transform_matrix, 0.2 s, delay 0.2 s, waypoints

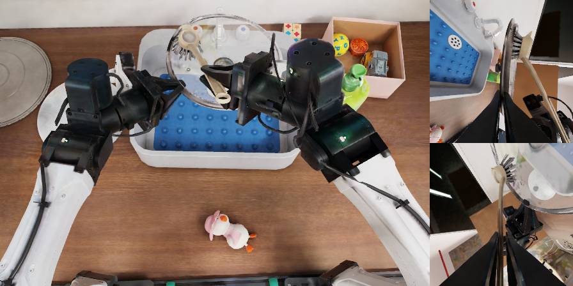R 342 16 397, 52 81 -26, -56 9 -82, 14. L 372 71 309, 58 -73 -36, 20 -30 93, 6. Camera 31 16 894, 36 -2 -93, -3 -100 1
right matrix: 0.644 -0.563 0.519 0.342 -0.573 0.094 0.814 0.016 -0.507 -0.821 -0.262 0.397; gripper: 0.014
left matrix: 0.790 0.204 0.578 0.372 0.612 -0.299 -0.732 0.071 0.023 0.932 -0.361 0.309; gripper: 0.006

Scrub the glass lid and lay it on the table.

right matrix: 0.635 -0.600 0.487 0.322 -0.563 0.071 0.823 0.018 -0.529 -0.797 -0.293 0.407; gripper: 0.000
left matrix: 0.789 0.192 0.584 0.372 0.614 -0.307 -0.727 0.071 0.039 0.932 -0.360 0.309; gripper: 0.000
